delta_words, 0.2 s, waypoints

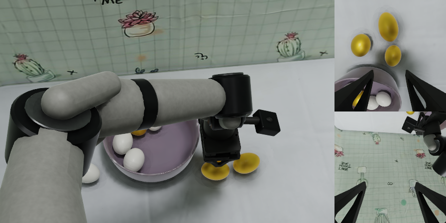R 274 448 315, -18 60 78, -98 -3 -21, 89. L 100 750 386, 5 100 -1, 8 -2 -100, 58. Camera 848, 0 84 54, 100 0 0

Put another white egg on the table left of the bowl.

R close 1 L left 48 up 23 away 32 tipaway 1 ccw 19 tipright 3 open 1
